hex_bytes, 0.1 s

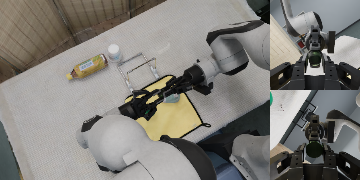R 120 813 208, -87 0 -49, 28 -82 -50, 30. L 89 813 190, 87 0 50, 41 57 -71, 27. Camera 1018, 0 97 26, 100 0 0

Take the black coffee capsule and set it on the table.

7FF7FD7FB800800800FEF8087FD7FF80080080064A
